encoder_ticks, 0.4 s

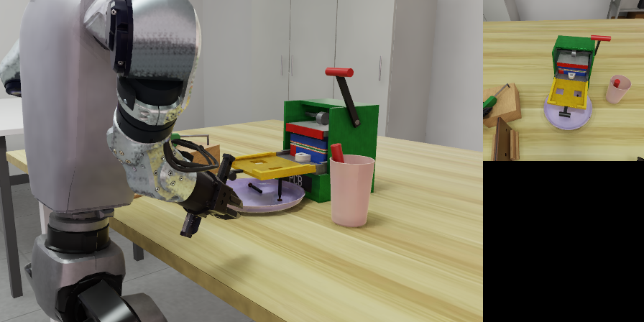R joints 39 -78 53 -44 -46 41 -31, 126 -175 75, 83 23 -50, -48 -14 -87, 8. L joints 9 68 -5 18 -52 -2 -40, 280 307 91, 78 -39 -49, 44 90 0, 37. Camera -265 -676 291, 61 76 -22, 78 -62 0
2491,1161,2648,1549,1526,2512,1699,8,2146,2819,1995,2247,1452,2030,1589,37

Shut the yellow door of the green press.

2491,1161,2648,1549,1526,2512,1699,8,2274,2899,2102,2012,1341,2113,1736,24
